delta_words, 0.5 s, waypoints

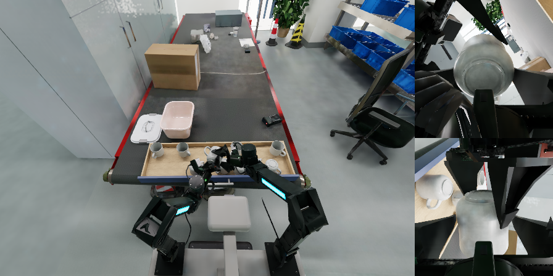R 24 715 460, -86 31 40, -29 -95 13, 88. L 10 717 448, 42 -2 91, -54 80 26, 76. Camera 959, -2 77 64, 100 3 0

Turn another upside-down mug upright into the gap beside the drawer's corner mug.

R left 5 down 1 away 5 cw 1 close 40 L up 1 tipaway 0 close 40
